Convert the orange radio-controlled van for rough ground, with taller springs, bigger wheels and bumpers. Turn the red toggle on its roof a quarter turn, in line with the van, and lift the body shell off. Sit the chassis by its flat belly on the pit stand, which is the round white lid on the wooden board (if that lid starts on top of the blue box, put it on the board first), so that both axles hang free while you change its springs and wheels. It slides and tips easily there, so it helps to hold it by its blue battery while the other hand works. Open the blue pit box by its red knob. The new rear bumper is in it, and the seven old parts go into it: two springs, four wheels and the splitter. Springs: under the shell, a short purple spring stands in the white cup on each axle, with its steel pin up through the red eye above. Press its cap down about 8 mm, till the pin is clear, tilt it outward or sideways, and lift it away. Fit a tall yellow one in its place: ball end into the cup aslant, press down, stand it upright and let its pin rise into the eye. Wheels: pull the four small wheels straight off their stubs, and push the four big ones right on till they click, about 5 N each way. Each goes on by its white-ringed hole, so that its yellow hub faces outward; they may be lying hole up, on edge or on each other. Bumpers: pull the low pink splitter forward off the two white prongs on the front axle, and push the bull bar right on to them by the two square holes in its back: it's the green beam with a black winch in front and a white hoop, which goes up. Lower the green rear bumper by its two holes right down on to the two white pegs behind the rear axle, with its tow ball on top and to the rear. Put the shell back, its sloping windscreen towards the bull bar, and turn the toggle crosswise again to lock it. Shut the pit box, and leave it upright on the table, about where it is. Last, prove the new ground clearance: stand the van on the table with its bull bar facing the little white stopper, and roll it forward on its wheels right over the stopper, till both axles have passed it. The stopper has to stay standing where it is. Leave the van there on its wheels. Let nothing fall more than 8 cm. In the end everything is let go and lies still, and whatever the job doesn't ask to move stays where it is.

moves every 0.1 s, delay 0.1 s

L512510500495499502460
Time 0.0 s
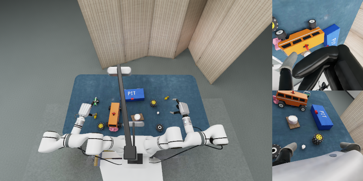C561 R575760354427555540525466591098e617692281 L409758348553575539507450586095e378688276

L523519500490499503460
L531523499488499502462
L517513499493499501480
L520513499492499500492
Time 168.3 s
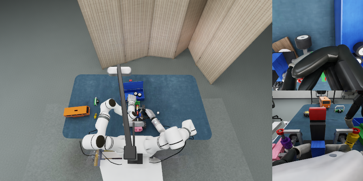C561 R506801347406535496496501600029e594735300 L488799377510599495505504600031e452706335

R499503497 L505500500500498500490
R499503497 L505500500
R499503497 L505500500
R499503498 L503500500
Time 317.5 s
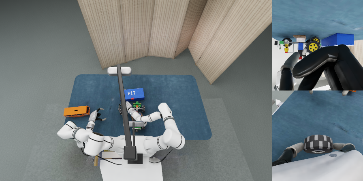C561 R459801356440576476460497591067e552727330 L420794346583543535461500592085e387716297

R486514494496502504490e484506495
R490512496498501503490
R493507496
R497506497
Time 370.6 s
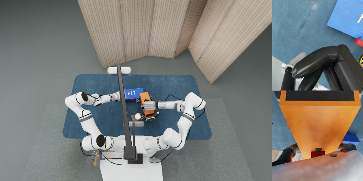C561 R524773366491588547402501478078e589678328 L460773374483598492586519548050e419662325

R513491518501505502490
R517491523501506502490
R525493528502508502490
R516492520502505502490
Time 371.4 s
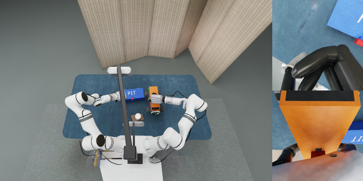C561 R540773381499588548400501495078e592680326 L460773374483598492586519548050e419662325

R512498518502505502490
R516501522501506502490
R522504526501507502490
R513500519502504502490
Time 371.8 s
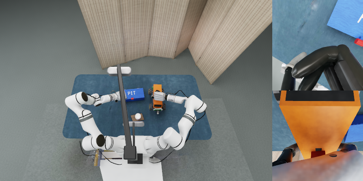C561 R550776390505588547400502506078e593685326 L460773374483598492586519548050e419662325

R511504516502504502490
R512506518502505502490
R514508518502505501490
R509504516502504502490
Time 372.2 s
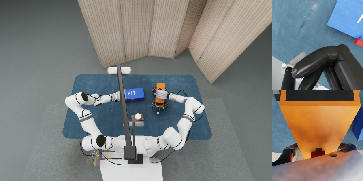C561 R557780395508588547401502512078e593692326 L460773374483598492586519548050e419662325

R505501513502502502490
R501501509502501502490
R498502505
R497502503
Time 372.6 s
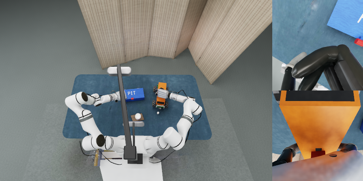C561 R561785399510588547401502517078e592698327 L460773374483598492586519548050e419662325

R498500505
R498500505
R498500504
R497500503
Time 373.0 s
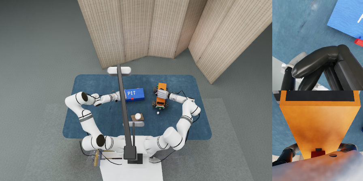C561 R561788400510588547402502517078e592702326 L460773374483598492586519548050e419662325

R498498503
R497495503
R497494504
R497493504
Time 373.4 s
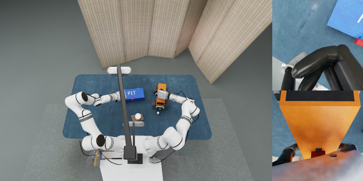C561 R561790399510588547401502517078e591704326 L460773374483598492586519548051e419662325

R497493503
R497493503
R497493503
R498494503
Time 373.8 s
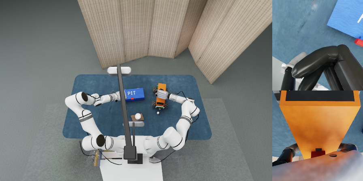C561 R561790399509588547401501517078e591705326 L460773374483598492586519548051e419662325

R499495503
R500496502
R500498501
hold
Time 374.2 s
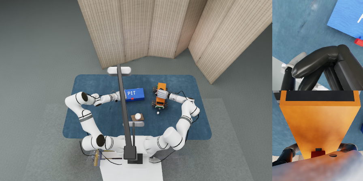C561 R560788400508587548401500517078e591704326 L460773374483598492586519548051e419662325

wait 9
R500503500501501500490
R500506500
R500510499501500501490
R500510499
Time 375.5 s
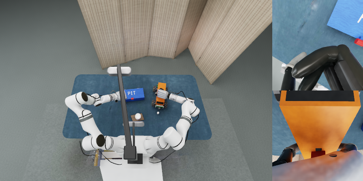C561 R560789401508586550402499517078e591706326 L460773374483598492586519548051e419662325

R499506498
R498503497
R499503498
R500503498
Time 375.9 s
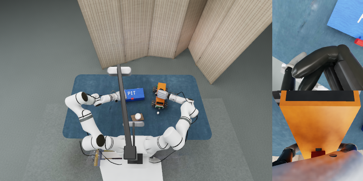C561 R560790401507586551401499517078e591709325 L460773374483598492586519548051e419662325

R500503498
R500503497
R500502498
R500502498
R500502499
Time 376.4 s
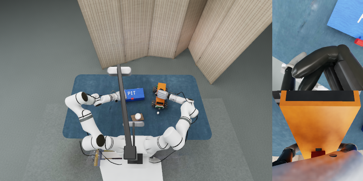C561 R560790401507586550401499517078e591709325 L460773374483598492586519548051e419662325

hold
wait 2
R499501493500500499509
R498500486
R496500474
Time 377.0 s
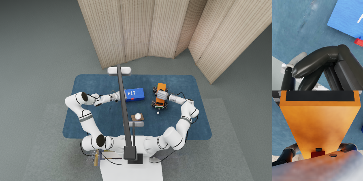C561 R560791399508586551401499516078e592707325 L460773374483598492586519548051e419662325

R495500467
R494500464
R494500464
R494500464
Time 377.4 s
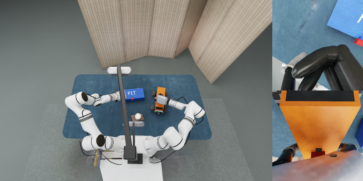C561 R558791386508585551401500516078e598700322 L460773374483598492586519548051e419662325

R494500463
R494500463
R494501463
R494501464
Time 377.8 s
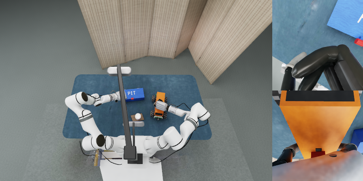C561 R555791372508585551401500516078e603696317 L460773374483598492586519548051e419662325

R493501463
R493501462
R493501462
R493501462
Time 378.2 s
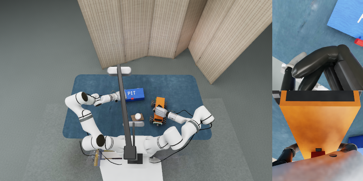C561 R553791359508585552401499517078e606696312 L460773374483598492586519548051e419662325

R493501462
R492500462
R492500462
R492500464
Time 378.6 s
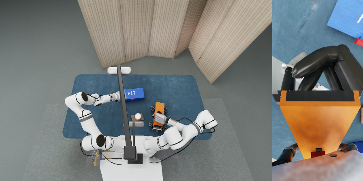C561 R551791343509585551401500517078e610697304 L460773374483598492586519548051e419662325

R493500470
R493500475
R495500485
R496500488
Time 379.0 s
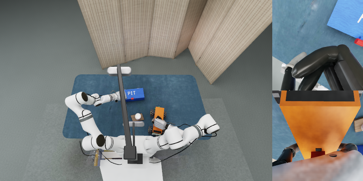C561 R549791332509586551401500517078e613699299 L460773374483598492586519548051e419662325

R496500487
R495500486
R496500488
R496500490
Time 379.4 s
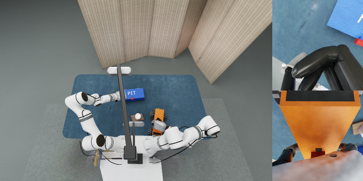C561 R549791328509586551401500517078e613700296 L460773374483598492586519548051e419662325

R496500490
R496500490
R496500490
R496500493
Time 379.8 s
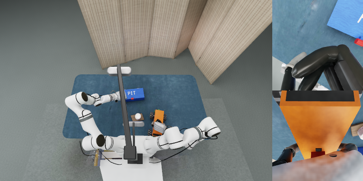C561 R548791325509586551402500517078e614701295 L460773374483598492586519548051e419662325

R497500495
R497500497
R497500497
R497500497
R497500497
R498500498
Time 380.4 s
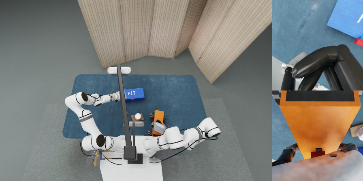C561 R548791324509586551402500517078e614701294 L460773374483598492586519548051e419662325

R498500499
hold
hold
hold
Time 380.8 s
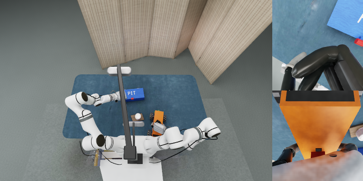C561 R547791324508586550401499517078e614701294 L460773374483598492586519548051e419662325

hold
R500500500500500500522
R500500500500500500522
R501500500500500500511
R502500500500501500505
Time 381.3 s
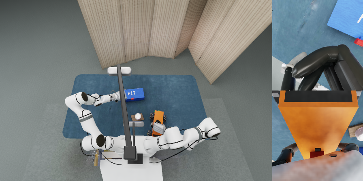C561 R547791324508586551401499517087e614701294 L460773374483598492586519548051e419662325

hold
hold
hold
R502479501
R503457502
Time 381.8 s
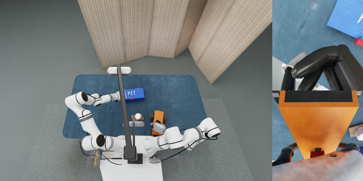C561 R547789324508586550402499517088e614699294 L460773374483598492586519548051e419662325

R513457508
R523468512
R528474515
R527475516
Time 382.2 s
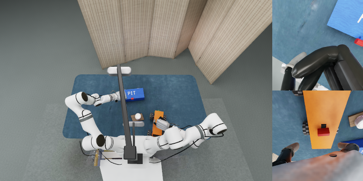C561 R553774327507587550402498518088e613684296 L460773374483598492586519548051e419662325

R517485510
R506495504
hold
hold
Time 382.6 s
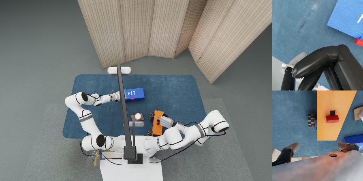C561 R558769331508586551402499518088e612676297 L460773374483598492586519548051e419662325

R503503495496505505468
R505507491493510509468
R506509490492513511485
R505508490492514512500
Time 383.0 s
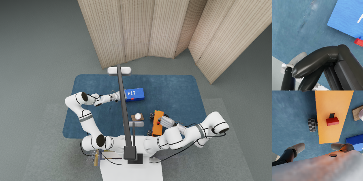C561 R559771328505590544404492527061e613679295 L460773374483598492586519548051e419662325

R505508490492513511500
R505508489491513511500
R505508490492513511500
R505509490492513512500
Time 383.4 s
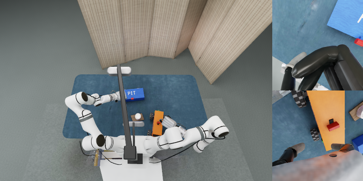C561 R561774325498594534412483544061e615684292 L460773374483598492586519548051e419662325

R505510490492514512500
R506509490492514511500
R505510489492513511500
R505510490492513511500
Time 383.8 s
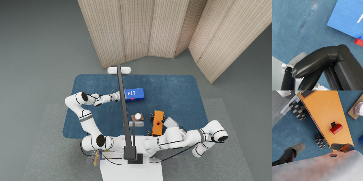C561 R564778320486597522428475565061e616691286 L460773374483598492586519548051e419662325

R505511490491513511500
R506512490492513511500
R506514489492513511500
R505515489492513511500
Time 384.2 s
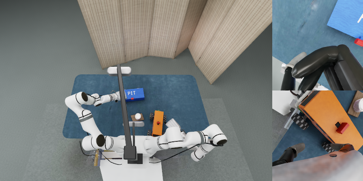C561 R566783316474596514446474580061e616697282 L460773374483598492586519548051e419662325

R505516490492513511500
R505518490492514511500
R505524490492513511500
R505529490492513511500
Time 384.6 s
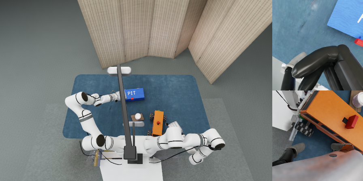C561 R568789312462592509464477590061e616703278 L460773374483598492586519548051e419662325

R504530492493511509500
R501526494495509507500
R500521496496507505500
R500517496497505504500
